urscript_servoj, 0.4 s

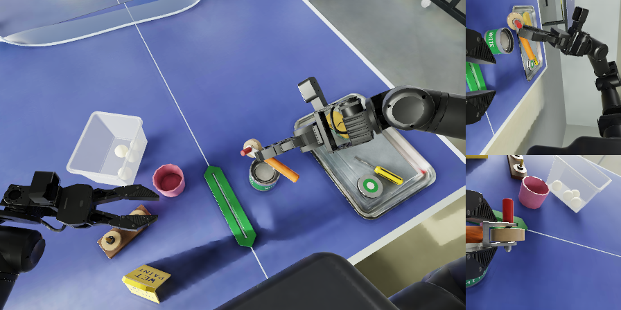R joints -81 -93 95 -125 -122 35 -4, 384 -209 121, 33 63 -70, 28 -77 -57, 33. L joints -48 57 -57 -93 52 -4 -83, 350 96 199, -39 -88 -26, -91 41 -1, 37. Camera 145 5 756, 39 -20 -90, -45 -89 0
servoj([-1.4131, -1.6177, 1.6513, -2.1852, -2.1228, 0.6057, -0.0704]) # right
rq_move(177) # right
servoj([-0.8403, 0.9971, -0.9906, -1.6277, 0.8999, -0.0695, -1.4410]) # left
rq_move(168) # left

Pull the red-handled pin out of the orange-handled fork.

servoj([-1.4009, -1.3195, 1.6553, -1.8685, -2.2840, 0.7905, 0.2786]) # right
rq_move(255) # right
servoj([-0.8391, 0.9960, -0.9922, -1.6258, 0.8977, -0.0686, -1.4400]) # left
rq_move(171) # left
